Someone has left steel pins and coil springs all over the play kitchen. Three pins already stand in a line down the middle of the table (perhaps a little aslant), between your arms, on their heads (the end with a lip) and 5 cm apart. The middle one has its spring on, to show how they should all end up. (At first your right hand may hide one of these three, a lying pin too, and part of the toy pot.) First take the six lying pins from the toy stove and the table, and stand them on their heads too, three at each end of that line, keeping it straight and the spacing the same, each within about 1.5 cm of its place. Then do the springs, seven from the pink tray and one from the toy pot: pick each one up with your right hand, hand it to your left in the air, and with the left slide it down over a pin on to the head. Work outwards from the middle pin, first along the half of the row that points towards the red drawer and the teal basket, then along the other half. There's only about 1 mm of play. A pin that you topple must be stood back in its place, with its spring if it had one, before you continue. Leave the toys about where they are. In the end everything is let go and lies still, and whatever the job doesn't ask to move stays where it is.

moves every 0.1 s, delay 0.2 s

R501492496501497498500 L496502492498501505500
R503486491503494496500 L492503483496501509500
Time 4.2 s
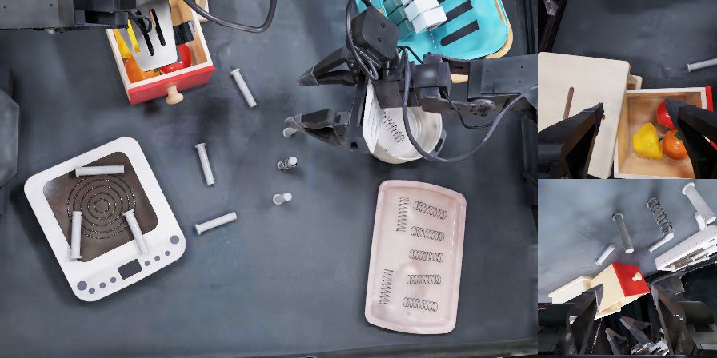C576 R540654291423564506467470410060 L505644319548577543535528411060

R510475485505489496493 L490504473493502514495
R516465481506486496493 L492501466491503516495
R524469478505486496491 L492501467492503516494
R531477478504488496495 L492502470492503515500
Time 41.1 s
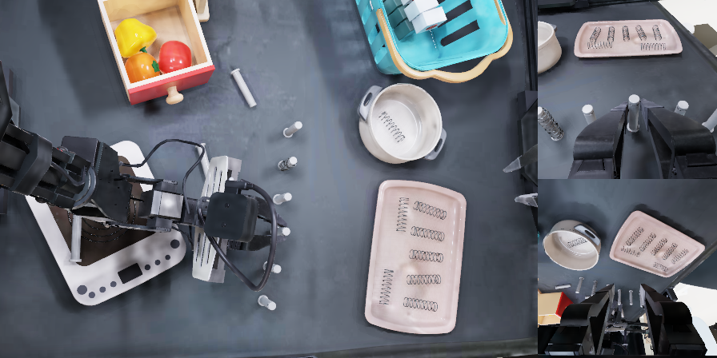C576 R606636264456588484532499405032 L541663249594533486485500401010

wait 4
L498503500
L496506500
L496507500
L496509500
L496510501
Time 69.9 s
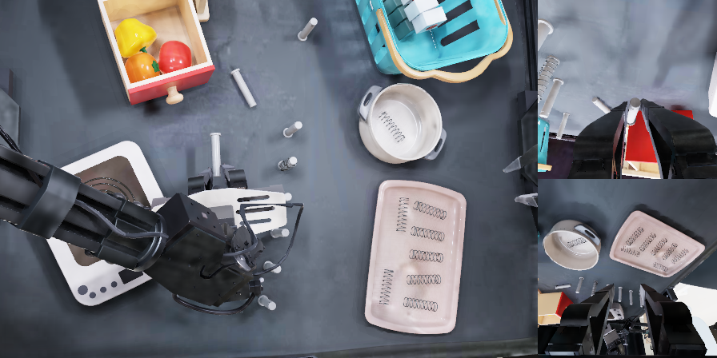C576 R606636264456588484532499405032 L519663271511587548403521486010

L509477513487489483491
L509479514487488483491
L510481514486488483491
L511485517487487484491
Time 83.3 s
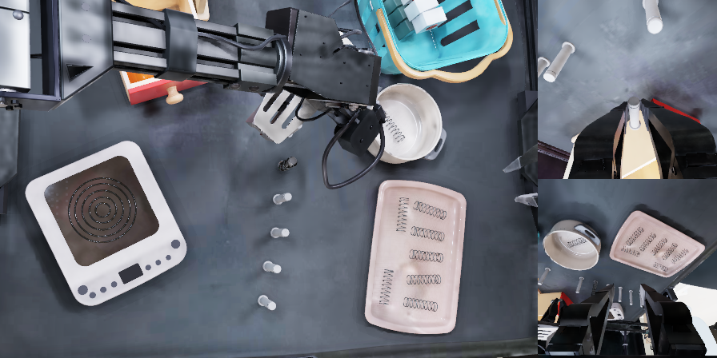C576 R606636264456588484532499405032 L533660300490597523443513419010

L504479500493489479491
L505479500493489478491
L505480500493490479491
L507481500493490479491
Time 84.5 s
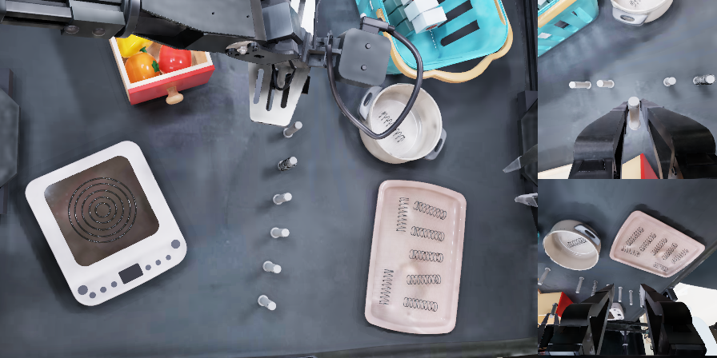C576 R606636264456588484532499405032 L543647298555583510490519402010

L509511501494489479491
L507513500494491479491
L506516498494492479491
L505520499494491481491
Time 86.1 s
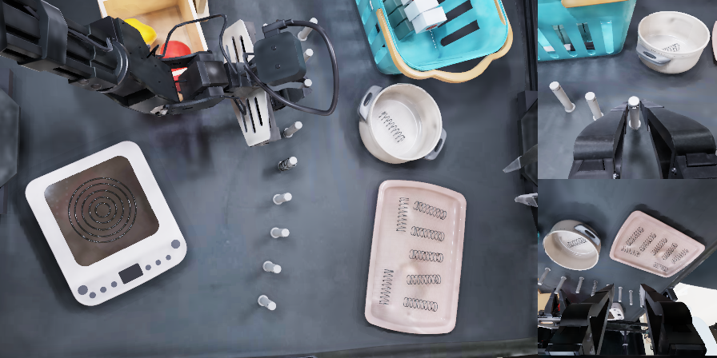C576 R606636264456588484532499405032 L549662300588543521524500403010

L498505497
L498503497
L498504496
L498503497
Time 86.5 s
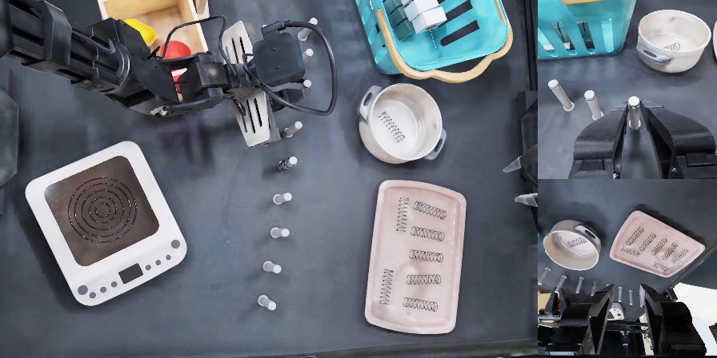C576 R606636264456588484532499405032 L549663299588543521524500403010

L499502498
hold
hold
hold
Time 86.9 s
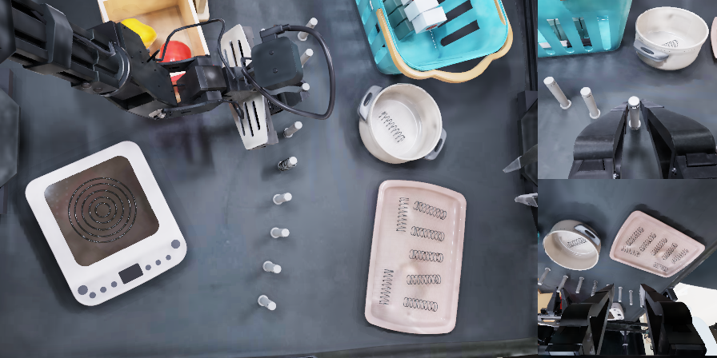C576 R606636264456588484532499405032 L549664299588544521523500403010

hold
L499505501
L497509502
L497511502
L499509503
L500507502
L499509502
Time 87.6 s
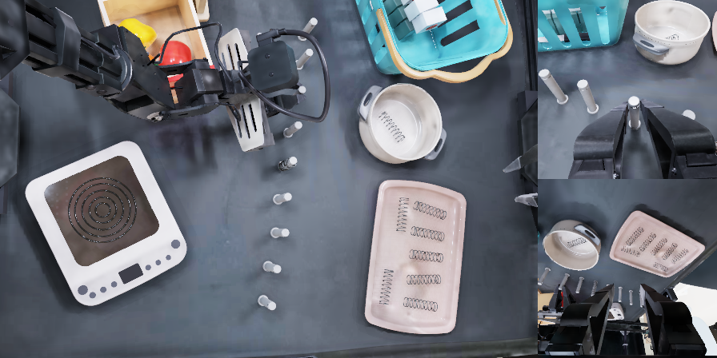C576 R606636264456588484532499405032 L549666298588543520523500403010

L497509502
L497508503
L497507503500500502525
L497509502500500503525
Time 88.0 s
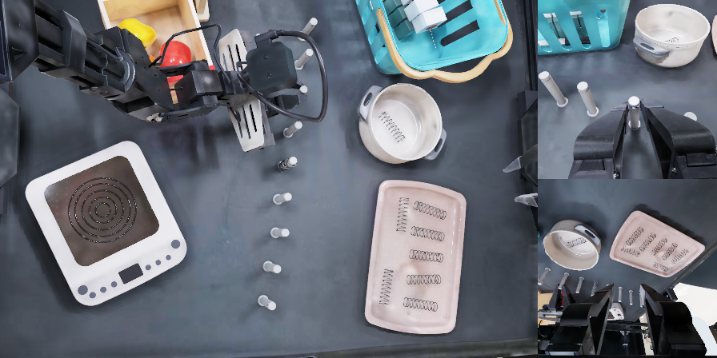C576 R606636264456588484532499405032 L549666298589541521523500403010

L497507502499500502518
L499502503
L500501503
L499500503
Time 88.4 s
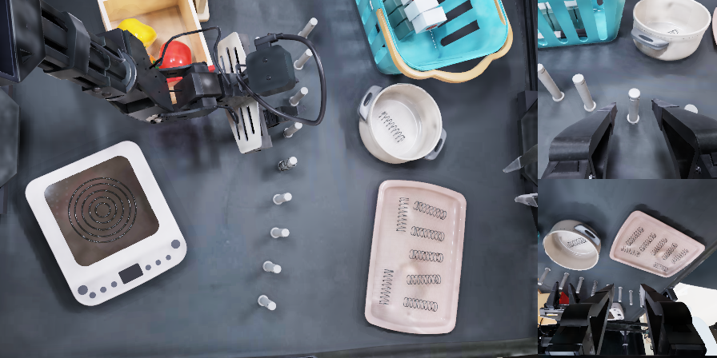C576 R606636264456588484532499405032 L549669298588543519521500402033

L500500503
R496505495502496499500 L498489500
R493509490503492498500 L495479499
R488514483505486498500 L498466492502502499500
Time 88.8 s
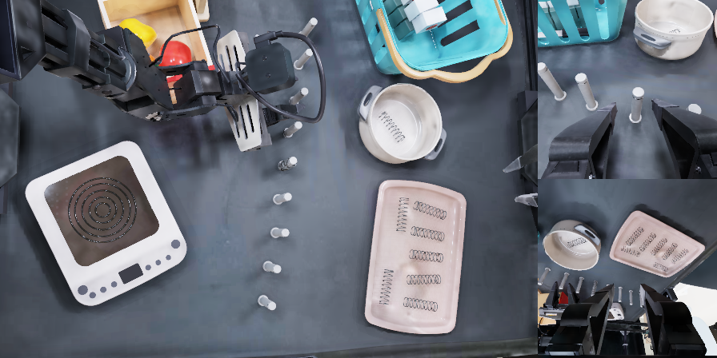C576 R606637264456589484533499405032 L548669299588544520522500402033

R483515478506483499500 L502461486503504498500
R481515477506483499495 L510465475503506497500
R482514478505484499495 L517471467504509496500
R484510482504487500500 L522474467504509495500
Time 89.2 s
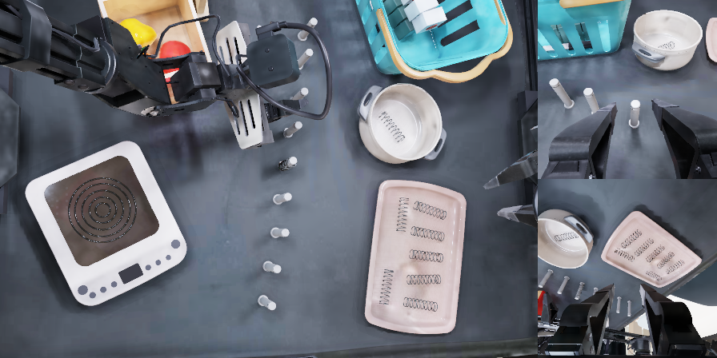C576 R602644258463591483549504413030 L547659296588544519520501402033

R486509482504488500500 L526475466504509495508
R485509482504487500500 L529475466504510494508
R485509481504486500500 L529477463504511494505
R489504487502491501500 L522483473503508496500
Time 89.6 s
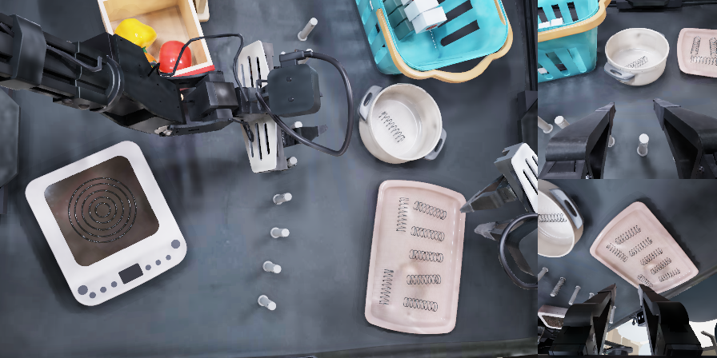C576 R598649252468593484563508423027 L554653286591540512510506401040

R488506485502490500500 L522486471504508496500
R485509481504487500500 L525486468505509496500
R486508481503487500500 L523487468504509496500
R484511479504485500500 L519492474503507496500
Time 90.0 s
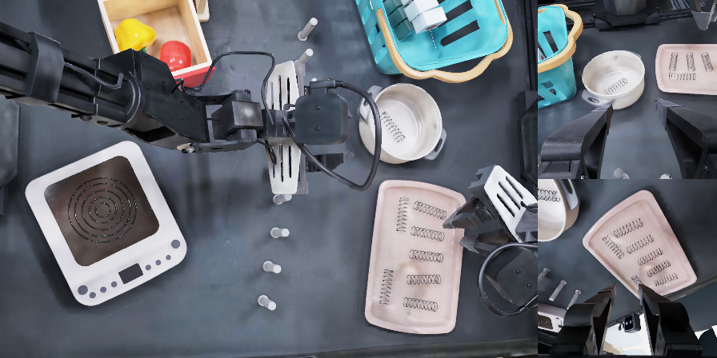C576 R594654247472595484573510433027 L562649278593537505501510401041

R482513477505484499500 L516497479502506497500
R486508482503488500500 L512496485502504497500
R488507484503488500495 L509493488501503497500
R487507484503488500495 L507492492500502497500
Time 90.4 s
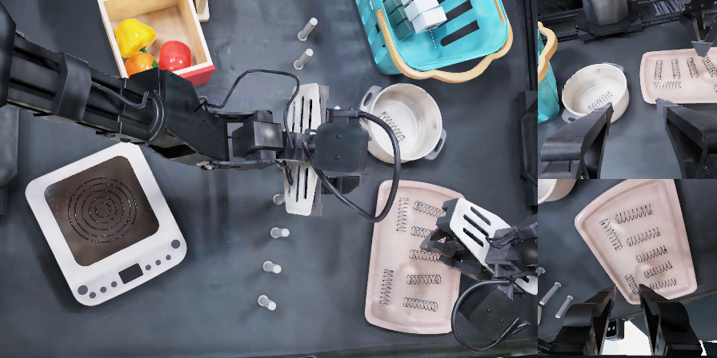C576 R590659241477596485584512447027 L566650272593536501496513401041

R488507483503488500500 L506492493500502497500
R492502488502492501500 L506492493500501497500
R493502491502492501500 L506491494500501497500
R494502493502491500500 L504493494
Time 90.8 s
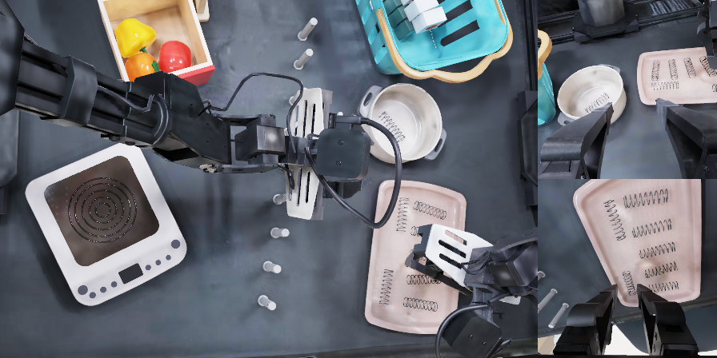C576 R587663236480597487590513459023 L567649271594535500495513401041

R495503493502491500500 L502497496
R495502493502492500500 L501498498
R496499493501494501500
R497500495501494501500
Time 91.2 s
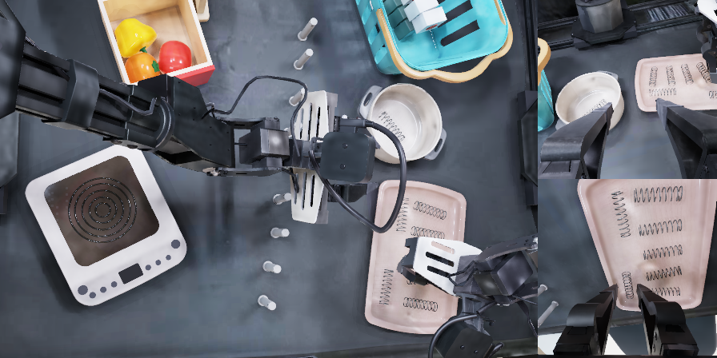C576 R586667235483598488594513468023 L568648270594534499495513401041

R498501496501493501500
R497501496502493501500
R498498496501495501500
R498495497500497501500
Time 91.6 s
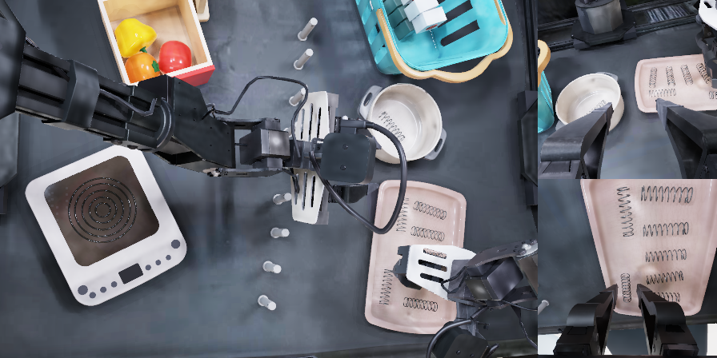C576 R586669235485598490596513476023 L568648270594534499494514401041

R498493497
R498494497
R497494497
R497494497
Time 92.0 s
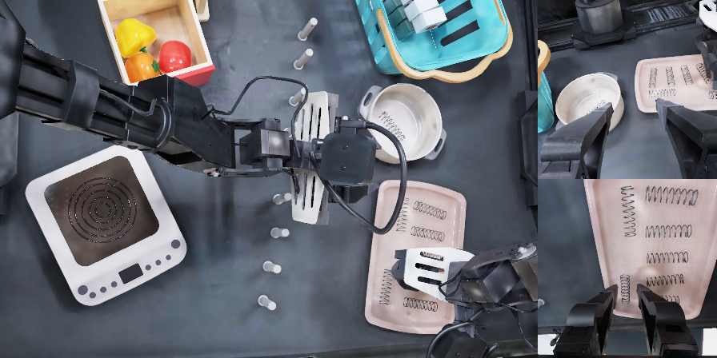C576 R586669235485598490597513478023 L568648270594534499494514401041

R499494498
R499495498
R499496498
R499497499
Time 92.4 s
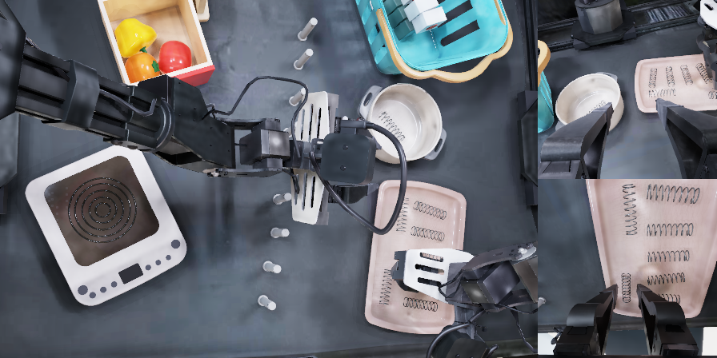C576 R585669234485598490597513478023 L568648270594534499494514401041

R500498499
hold
hold
hold
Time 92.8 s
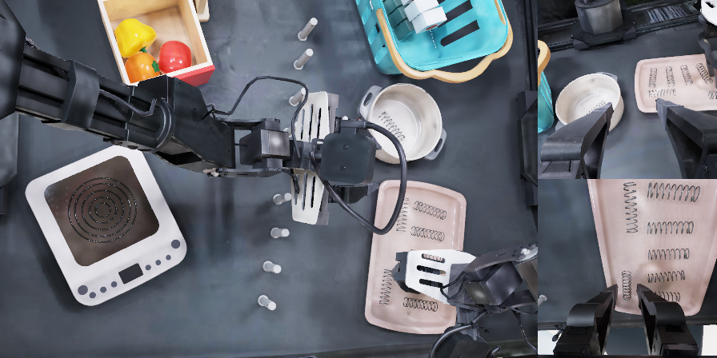C576 R585668234484598489597513479023 L568648270594533499494514401041

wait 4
R497506499503500495500
R495513497506500490500
R496519498508500486500
R498520499509500485500
R499515501506500489500
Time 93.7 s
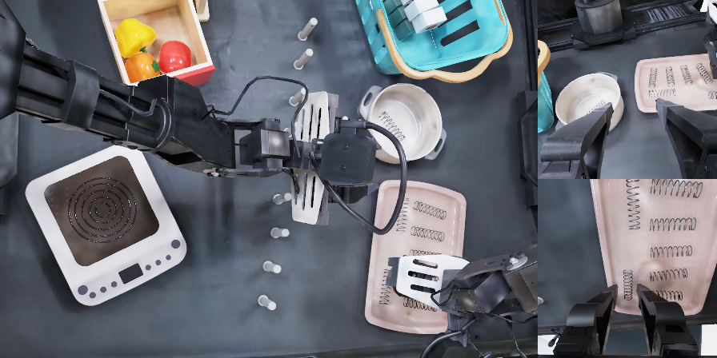C576 R584670233492600494598506479023 L568648270594534499494514401041

R500513501503500494500
R501512501502500497500
R501512501
R501512502
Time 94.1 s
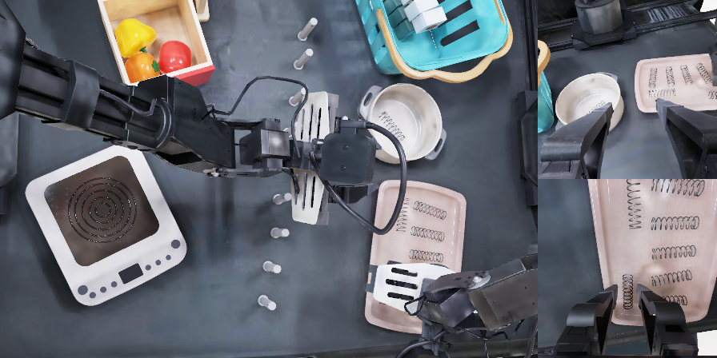C576 R583674232501600499598499479023 L568648270594534499494514401041

R501512501
R502511502
R502510503
R504510503
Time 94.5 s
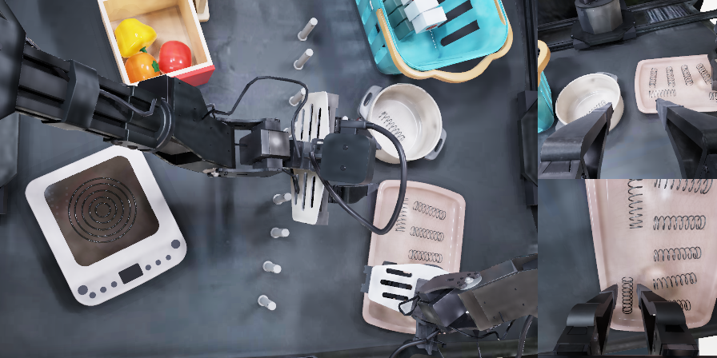C576 R583677232500600499598500480023 L568648270594534499494514401041

R504508503
R504509503
R504508504
R504508504
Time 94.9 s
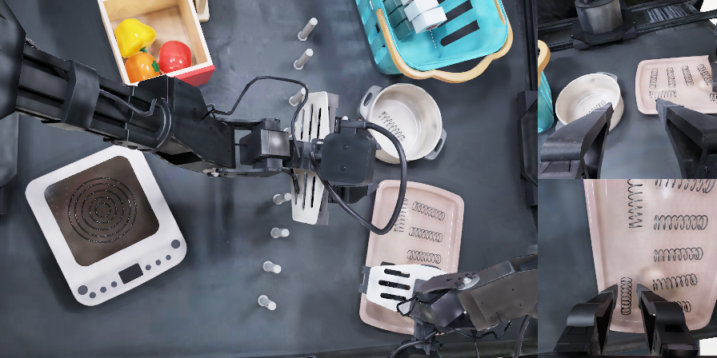C576 R582677232500600499598500480023 L568648270594533499494514401041

R504508504
R504508504
R504508504
R504507504
R504508504
R504508504
R504508503
R504508504
R504508503
R504508503
R504508504
R504502504
R504496504
R504496503
R503497503
R501498502500500500477
R500497501500500500477
R500497502500501500486
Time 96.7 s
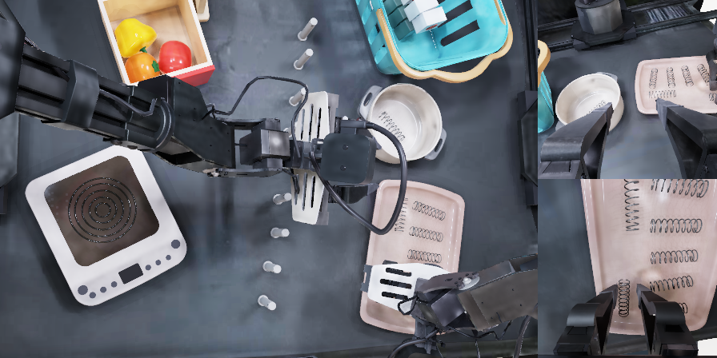C576 R584677232502600500598498480014 L568648270594533499494514401041

R500498501500501500486
R499497501500500501486
R499498501
R499498500
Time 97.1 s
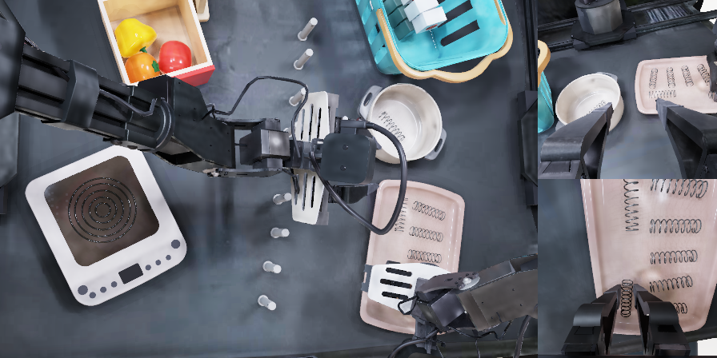C576 R584676232502600500598498480014 L568648270594533499494514401041

hold
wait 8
R500496500498503503490
R500493500496505506490
R499488500493508510490
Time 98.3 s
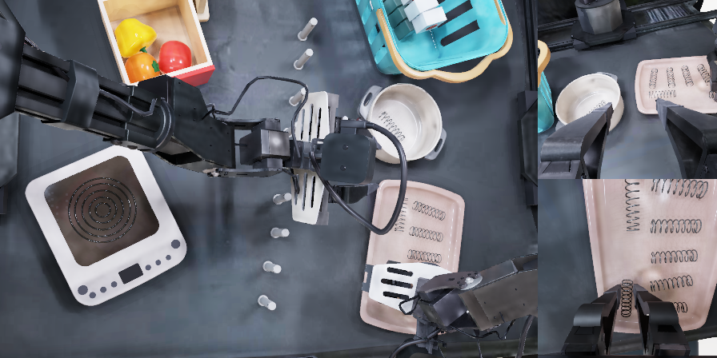C576 R584676233500600500598500479014 L568648270594533499494514401041

R498485500491510513490
R497484501489511514490
R497484503489512514490
R496488510489514513490
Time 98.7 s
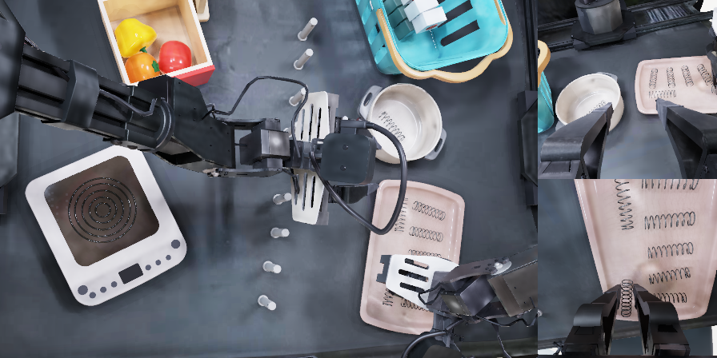C576 R583671232485598490594511468014 L568648270594533499494514401041

R494491517490516511490
R493494523490517510490
R492496526490518510490
R492498527490519510490
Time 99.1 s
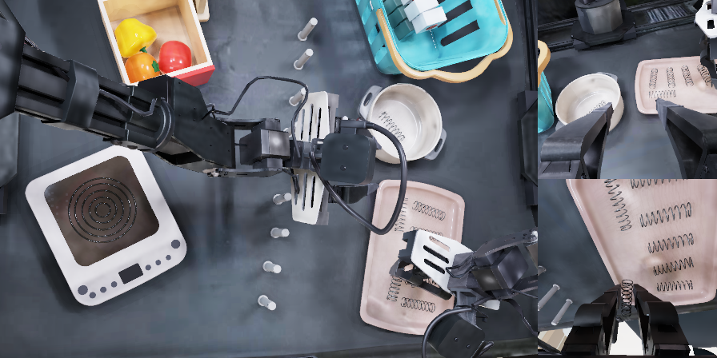C576 R582666236469593481585518450014 L568648270594533499494514401041

R492498527490519509490
R492498527490518509490
R492498528490518509490
R493499528489518509490
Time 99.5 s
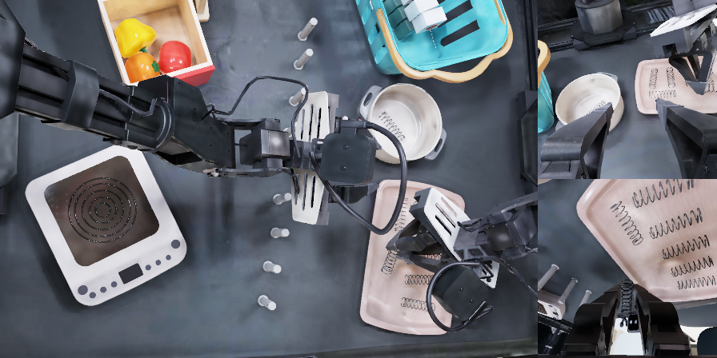C576 R579665245454586478569519430014 L568648270594533499494514401041

R493499528489518509490
R492498529489519509490
R492499529489519509490
R493499529489518509490
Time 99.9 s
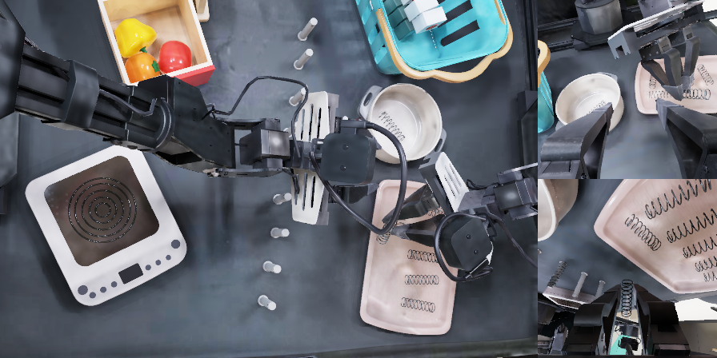C576 R577663253440577479550516415014 L568648270594533499494514401041

R493499529489516509490
R494500528491513509490
R495501528492513509490
R494499524493512508490
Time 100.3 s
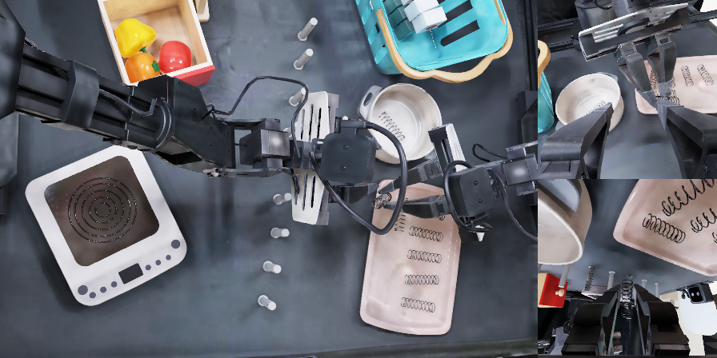C576 R574661263427566483528506404014 L568648270594533499494514401041

R494500521494510506490
R497503515496507502490
R496500510498504502490
R492496507499503503490
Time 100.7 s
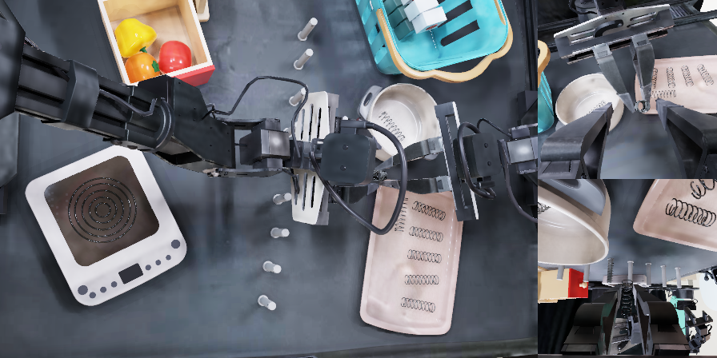C576 R572658269419557487517501401014 L568648270594533499494514401041

R491493505499502502490
R490491504
R491493503
R494498504
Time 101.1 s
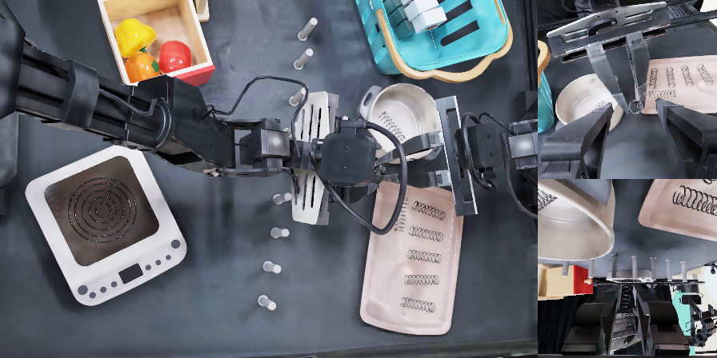C576 R570656270418555487515500401014 L568648270594533499494514401041

R495500504
R495501503
R495500503
R496501504
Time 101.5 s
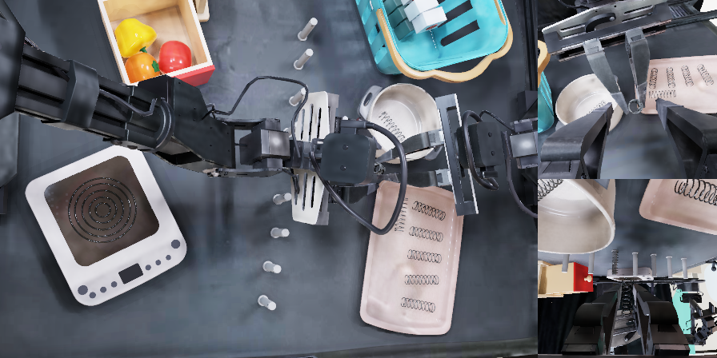C576 R570655270418555487515500401014 L568648270594533499494514401041

R497502502
R498503501
R499502501
hold
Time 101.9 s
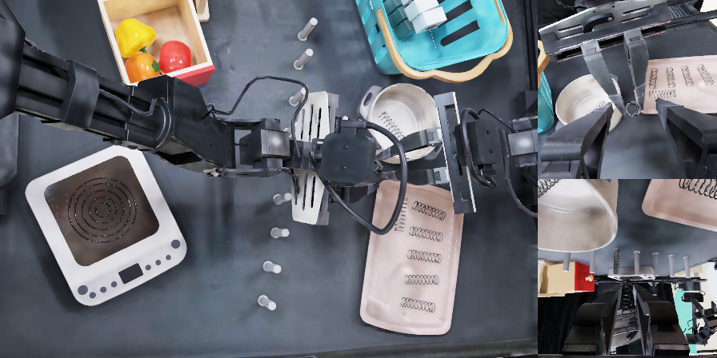C576 R569655271417555488514499401014 L568648270594533499494514401041

hold
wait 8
L500501501500500500460
L500500500500500500460
L500501500500500500473
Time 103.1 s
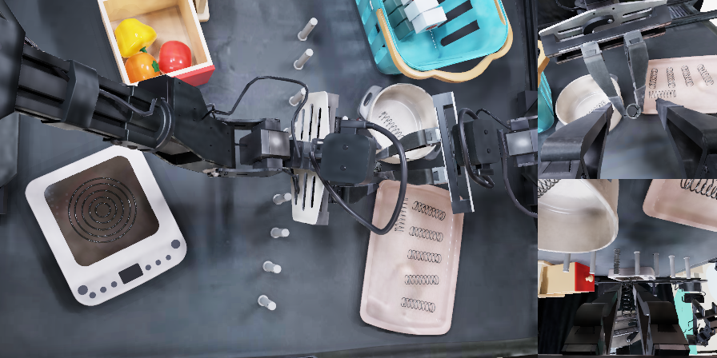C576 R568655271418555488514500401014 L568648270594533499494514401027

L500501499500500500488
L500501500500500500488
L500500499499500500488
R500500500500501500514
R500500500500501500512
R500500499500500500509
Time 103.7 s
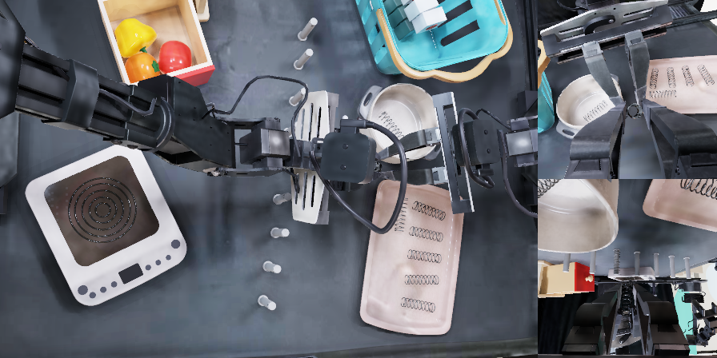C576 R568655271417555488514500401015 L568647270594533499495514401013

R501501498
hold
hold
R506497498496502498500 L495501500499501505490
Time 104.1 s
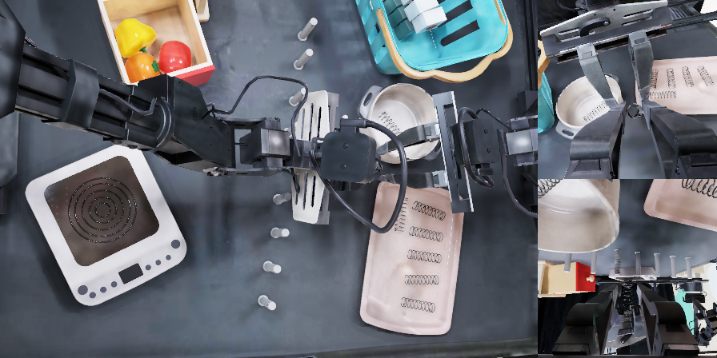C576 R568655271417555488514500401024 L568647270594533499495513401013

R512495496493504496500 L491501501498501509490
R519494487489504492500 L486496507497500514490
R525497477487503488500 L484492514497498517490
R528503469489500486500 L484488523497495517490
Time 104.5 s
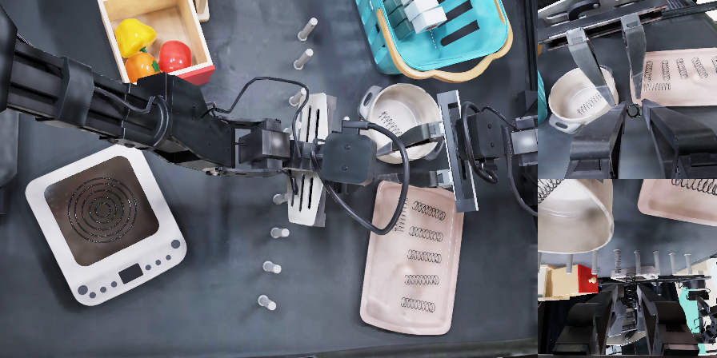C576 R571653270419558488508490401024 L565649269590543496491509401013

R526506464491498486500 L486486526497494516490
R520505467493497488500 L490485524498495512490
R518504467494497487500 L490486524498495511490
R517503465493497487500 L489486524498494512490
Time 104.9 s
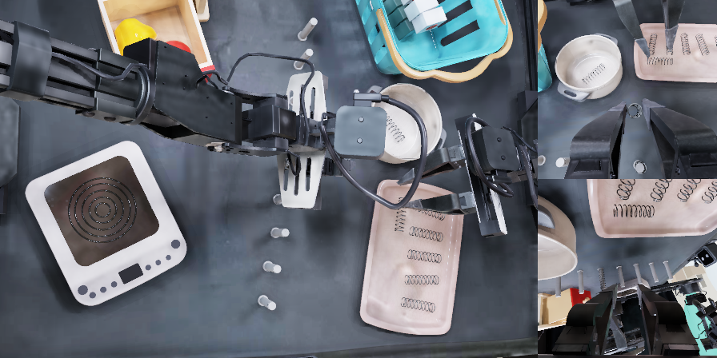C576 R580655259430569480505477403024 L558648275579561499495504400013

R517503465494497487500 L491486523498493511490
R518504464495498486500 L492489522499494509490
R518504463496499485500 L493490520500495507490
R517505465498498486500 L494492519500495506490
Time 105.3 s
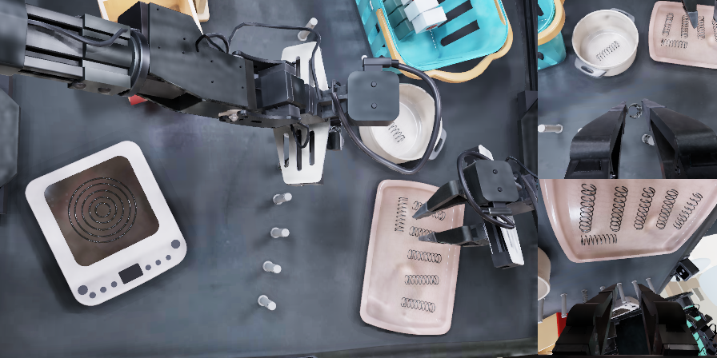C576 R586657248443578474502469405024 L553646281569573501502500400013

R518506466500498485505 L497495514500497504490
R517506467501499485505 L500497510500498503490
R516505469501499487500 L501499509
R511503480501498492500 L502498506500499501490
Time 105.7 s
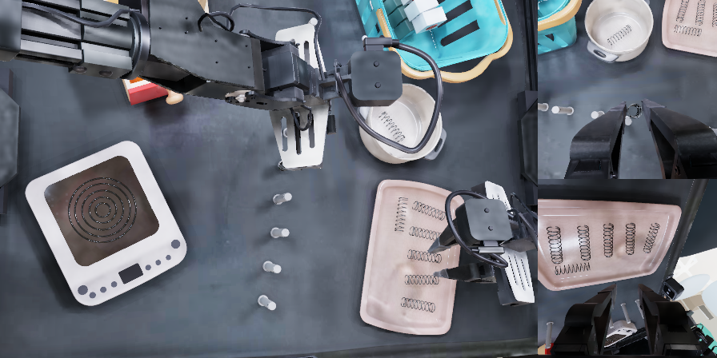C576 R593659236459587472496468405028 L551647285563578503505500400013

R508504484502500492500 L502498505
R507505486503501492500 L503498505
R508506485503501492500 L503498504
R507505488503500493500 L504497505
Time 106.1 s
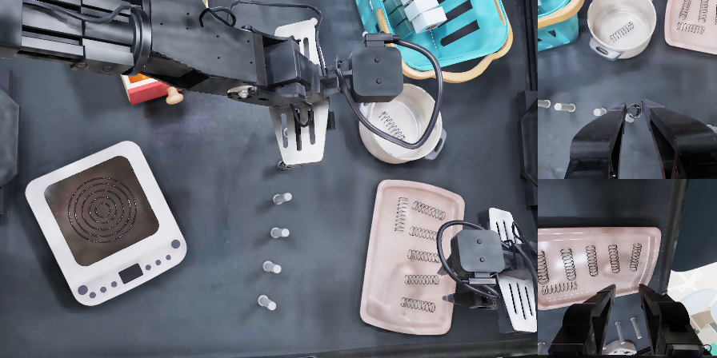C576 R597661229468591474491470405028 L550647286562578503506500400013

R506503490502500495500 L503498505
R504502493501500497500 L502499503
R502502494501501497500 L501499502
R502504496502501495500
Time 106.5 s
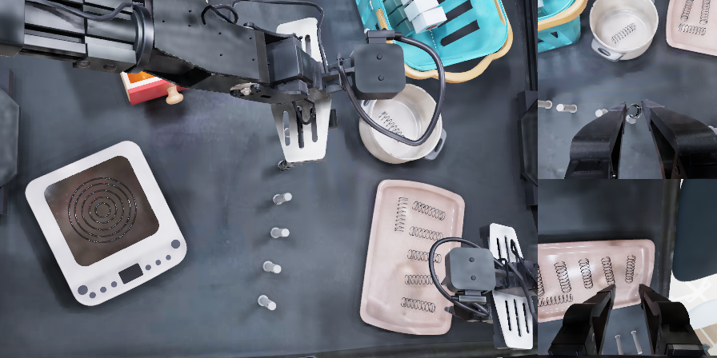C576 R599663226474594477488473404028 L551646287562578504506500400013

R502505495503502495500
R503506495503502495500
R503503496502501497500
R501500498
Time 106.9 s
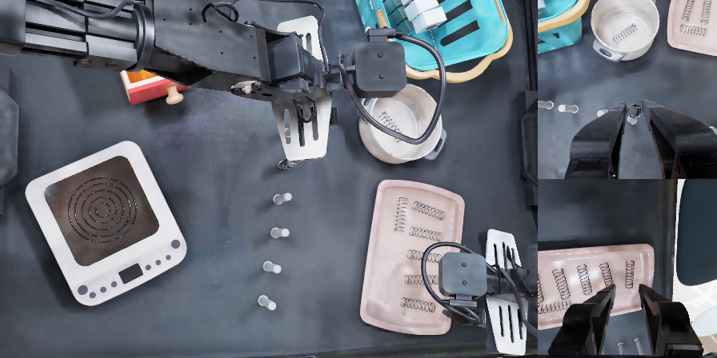C576 R599665225479596480483477404028 L551646287562578504506500400013

R501499499
hold
hold
hold
R500498499
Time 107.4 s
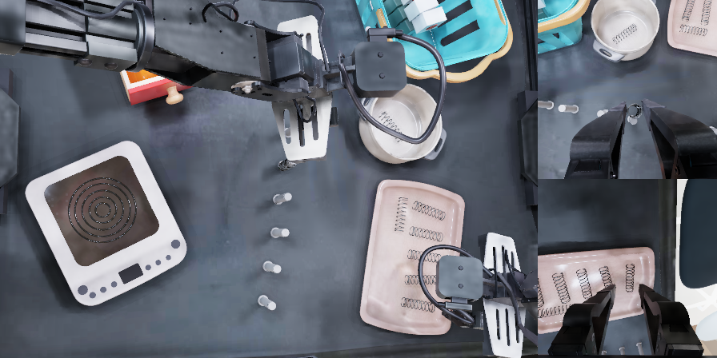C576 R600666225480596481483478404028 L551646287562578504506500400013

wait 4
R496505496505500494500 L497501499
R492510492510501488500 L494502498
R494516493514501483500 L491505499
R496517495514502483500 L488508498
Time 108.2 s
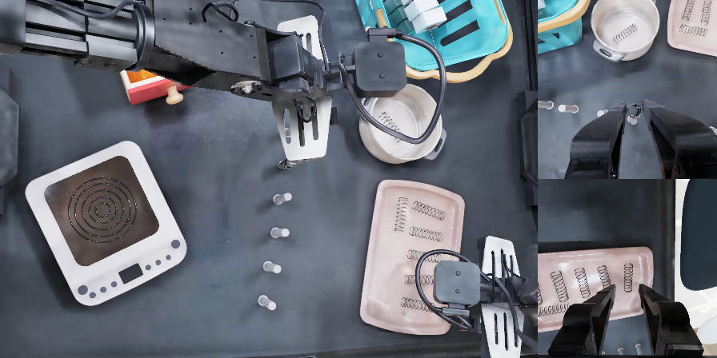C576 R599666223486598487482484403028 L551647287562578504506500400013

R498512498509502489500 L490506497
R500510500505501495500 L492505497
R501510500 L493506497
R500510500 L493507498
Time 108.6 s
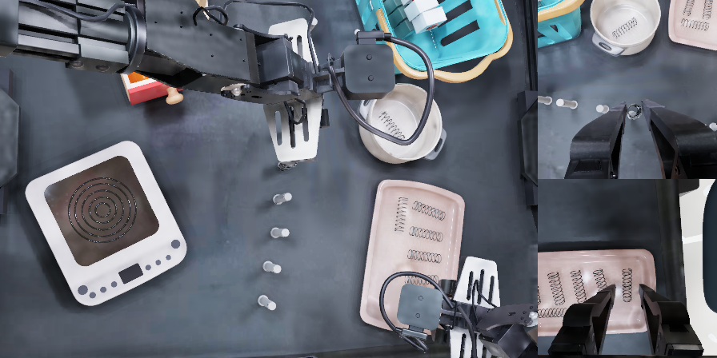C576 R598671222500600499479499402028 L549649287562578504506500400013

R500509500 L494508497
R501510501 L495509498
R501508501 L496509497
R502507502 L496509497
